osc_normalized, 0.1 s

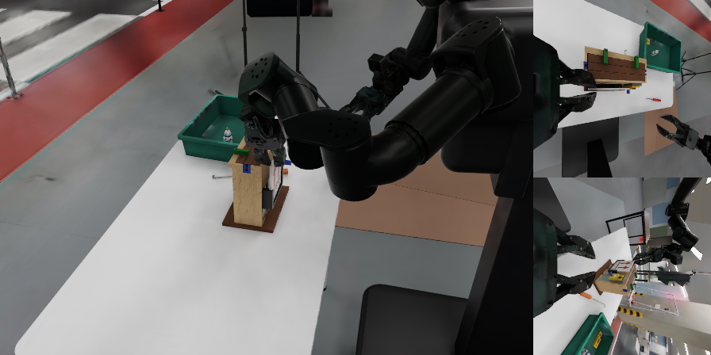R 273 -211 173, 49 80 -33, 85 -53 0, 32. L 409 71 198, 0 -51 -86, -100 -2 1, 10. Camera 152 1109 837, 21 -82 -54, -97 -25 0

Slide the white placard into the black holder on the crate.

[0.014, 0.042, -0.007, 0.032, 0.028, -0.063, 0.31, 0.010, 0.019, 0.055, 0.002, -0.005, 0.004, 0.75]
